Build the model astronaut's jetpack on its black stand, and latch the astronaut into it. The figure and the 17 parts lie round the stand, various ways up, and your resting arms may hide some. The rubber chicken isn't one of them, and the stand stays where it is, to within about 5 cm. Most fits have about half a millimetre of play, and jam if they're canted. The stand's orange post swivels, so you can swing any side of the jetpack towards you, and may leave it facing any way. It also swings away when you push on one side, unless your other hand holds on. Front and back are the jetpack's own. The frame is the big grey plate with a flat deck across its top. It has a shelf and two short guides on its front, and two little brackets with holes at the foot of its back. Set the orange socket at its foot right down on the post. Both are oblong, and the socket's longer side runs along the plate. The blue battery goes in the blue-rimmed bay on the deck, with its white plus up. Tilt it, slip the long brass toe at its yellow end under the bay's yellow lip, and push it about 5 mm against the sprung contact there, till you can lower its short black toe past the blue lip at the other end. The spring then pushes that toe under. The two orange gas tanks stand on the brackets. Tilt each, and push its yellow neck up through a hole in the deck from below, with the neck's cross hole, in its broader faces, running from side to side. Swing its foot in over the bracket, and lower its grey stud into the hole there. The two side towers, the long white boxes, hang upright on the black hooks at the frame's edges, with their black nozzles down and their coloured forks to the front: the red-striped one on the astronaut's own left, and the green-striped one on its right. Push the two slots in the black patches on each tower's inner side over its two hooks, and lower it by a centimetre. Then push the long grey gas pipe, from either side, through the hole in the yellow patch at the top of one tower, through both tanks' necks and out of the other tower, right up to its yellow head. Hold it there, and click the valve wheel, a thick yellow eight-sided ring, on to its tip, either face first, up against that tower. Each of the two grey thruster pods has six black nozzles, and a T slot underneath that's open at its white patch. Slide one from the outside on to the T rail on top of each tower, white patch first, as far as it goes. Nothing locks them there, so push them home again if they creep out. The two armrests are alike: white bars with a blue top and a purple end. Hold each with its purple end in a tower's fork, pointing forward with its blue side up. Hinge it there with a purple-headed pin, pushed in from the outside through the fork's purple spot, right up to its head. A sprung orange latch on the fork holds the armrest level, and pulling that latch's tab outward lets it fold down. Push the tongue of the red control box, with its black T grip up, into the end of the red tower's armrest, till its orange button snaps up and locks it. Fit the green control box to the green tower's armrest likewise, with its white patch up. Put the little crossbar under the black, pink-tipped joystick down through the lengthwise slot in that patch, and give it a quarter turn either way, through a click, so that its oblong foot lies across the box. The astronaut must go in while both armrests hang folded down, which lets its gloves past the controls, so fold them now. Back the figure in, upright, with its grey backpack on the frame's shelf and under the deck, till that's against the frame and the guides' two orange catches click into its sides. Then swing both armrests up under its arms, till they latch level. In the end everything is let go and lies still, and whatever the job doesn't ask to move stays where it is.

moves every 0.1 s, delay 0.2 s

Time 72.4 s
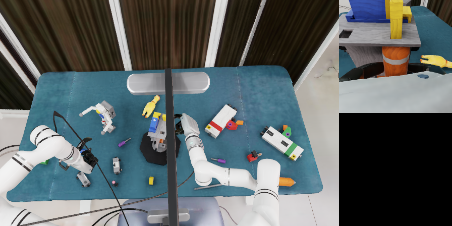C560 R499771385411541521523500597036e579727313 L422750355520541589485591461048e386675284

R496501501503501509490
R496503501503501510490
R496503500503500510490
R497503499502500506490
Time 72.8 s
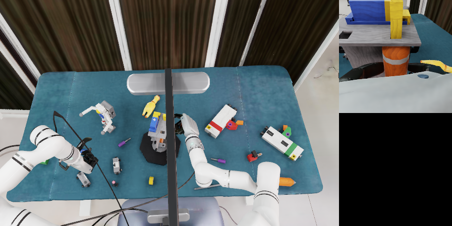C560 R498771385408533523524500597036e580729311 L422750355520541589485591461048e386675284

R499504499
R500505499e499497503
R500508499e499497504
R500509499
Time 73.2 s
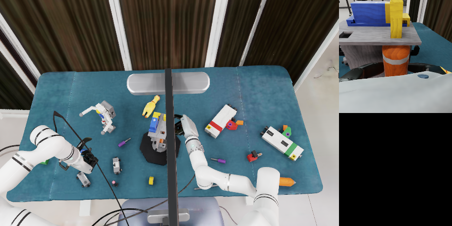C560 R497771385406525524525499597036e580732308 L422750355520541589485591461048e386675284

R500508499
R499505499
R500504499
R500503499
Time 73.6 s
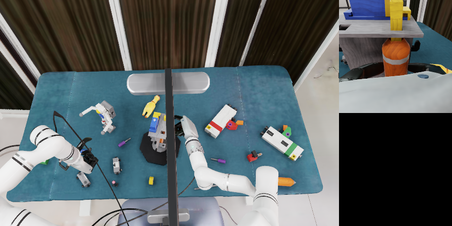C560 R497774385406525524524499597036e579732308 L422750355520541589485591461048e386675284

R500503499
R500503499
R501503499
R501503499
R500503499
R500502499
R501502499
R501502499
R501502499
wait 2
R501501500500500500533
R501501500500500500533
R500499501500500500524
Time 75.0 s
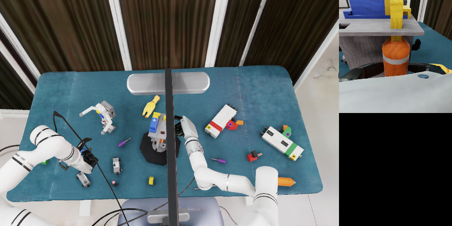C560 R497774385406525524524499597036e579732308 L422750355520541589485591461048e386675284

R499498500500500500506
R499497501
R499497501
R499498501
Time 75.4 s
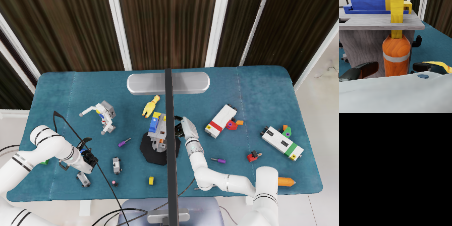C560 R497775385406526524524500597054e579732308 L422750355520541589485591461048e386675284

R509495498
R519492495501500501500
R527494494
R526496493
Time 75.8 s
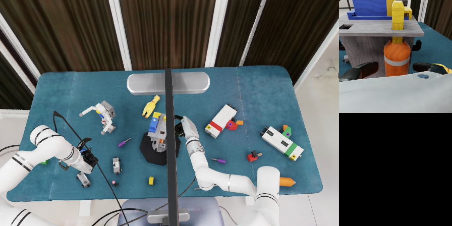C560 R499773384406525523524499597054e582731308 L422750355520541589485591461048e386675284

R526491487499493497505
R526488482498485495505
R523485479499483495522
R516484476499482496522
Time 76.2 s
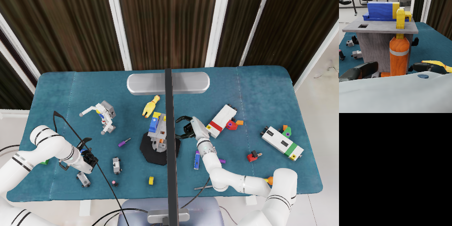C560 R508769381405526517517499599056e593724304 L422750355520541589485591461048e386675284

R509482473500481497529
R508481475501482498521
R506481476501482498519
R506482476501482498512e515493475
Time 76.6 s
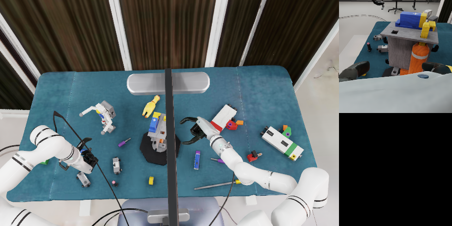C560 R514761371405530492491499600087e607710299 L422750355520541589485591461048e386675284

R505487479501484499507
R503493482500488500500
R500495486500491501500
R499495489500493501500
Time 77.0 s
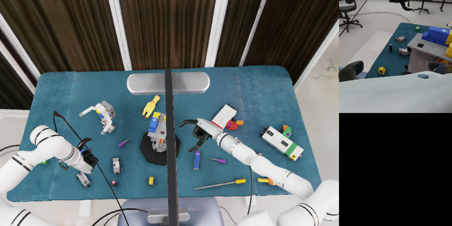C560 R516755362410531470468498595100e613708290 L422750355520541589485591461048e386675284

R498499492500494501500
R496502494500494501500
R495503495499494501500
R495502495499495501500
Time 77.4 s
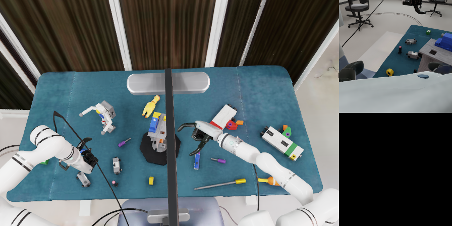C560 R515754358413531461458498591100e612713287 L422750355520541589485591461049e386675284

R494501495499495501500
R495501496499496501500
R497500499e496508500
Re497507499
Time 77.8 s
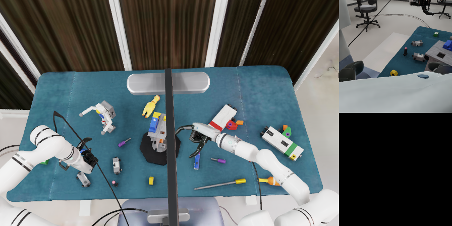C560 R514755356416530454452499587100e610717287 L422750355520541589485591461049e386675284

hold
hold
R495505497
R489510494
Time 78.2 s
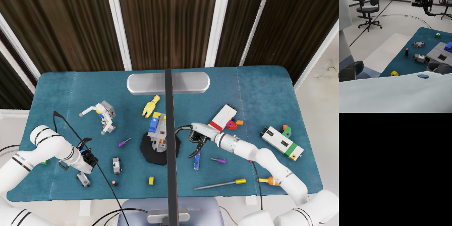C560 R513755356417529453450499587100e609719288 L422750355520541589485591461049e386675284

R484513491
R484512492
R485507496
R486503499
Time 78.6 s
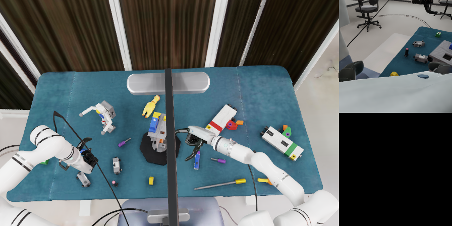C560 R509759354416529453451499587100e609720288 L422750355520541589485591461049e386675284

R485501498
R484501493
R482500493
R480500493
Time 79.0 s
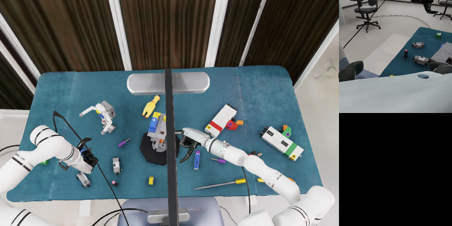C560 R504760353416529454451499587100e607720291 L422750355520541589485591461049e386675284

R480499495
R481499497
R482499498
R483499499
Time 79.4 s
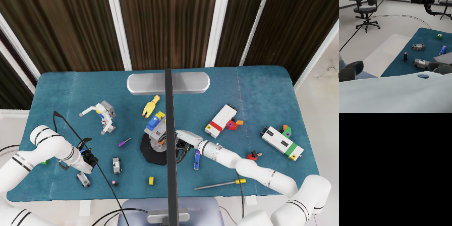C560 R497760351416529454451499587100e606715297 L422750355520541589485591461049e386675284

R492499494
R500498489
R504500491
R504501493
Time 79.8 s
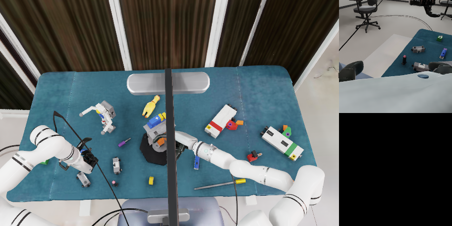C560 R492760349417529453451499587100e604712302 L422750355520541589485591461049e386675284

R503500493
R503500492
R504500493
R503500493
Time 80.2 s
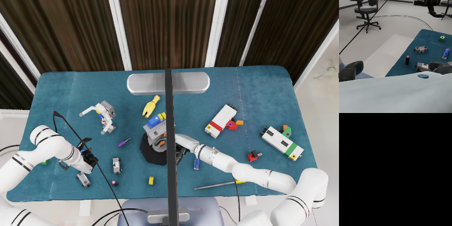C560 R494760346417529453451499587100e606712300 L422750355520541589485591461049e386675284

R503500494
R501501496
R500501498
hold
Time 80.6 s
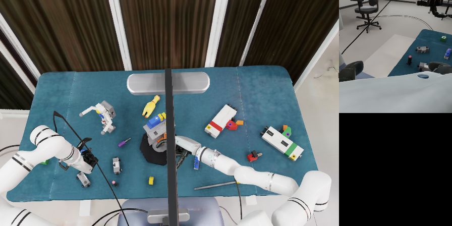C560 R495760344416529453451499587100e607711298 L422750355520541589485591461049e386675284

hold
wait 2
R512499491499501499500
R525498483497503497500
R533500482496504496500
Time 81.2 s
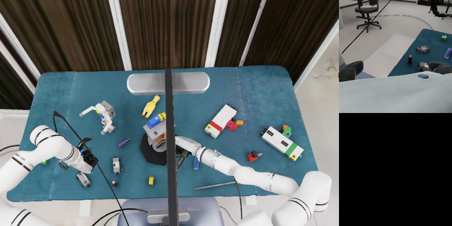C560 R496760343417529453451499587100e608711297 L422750355520541589485591461049e386675284

R535503489498506495500
R537505494500507495500
R538506496501508494500
R524504498501505496500
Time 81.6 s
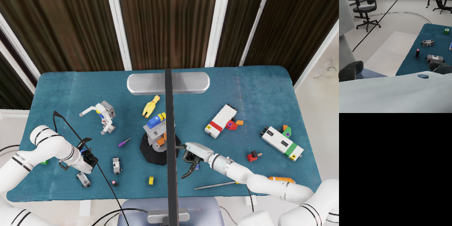C560 R508760337416532457456504590100e615703289 L422750355520541589485591461049e386675284

R523506499501505496490
R529509498501506494490
R536511498501508493500
R523507498501505496500
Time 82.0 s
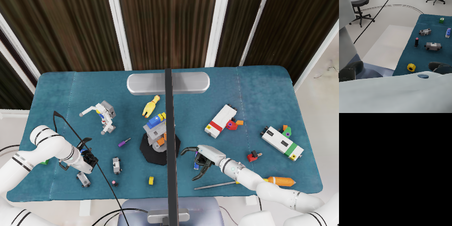C560 R520763337415539465464505593098e618700279 L422750355520541589485591461049e386675284

R523508498501504495493
R528511499501505493493e502491485
R535514498501507492500
R522509498501504496500
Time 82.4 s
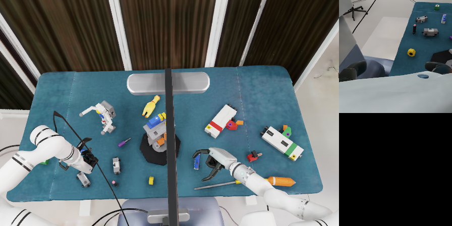C560 R531766336416546472472506596090e620697271 L422750355520541589485591461049e386675284

R522509498501504495494
R528511498501505492494e501487495
R534515496500507491500e501485495
R521509497500504494500
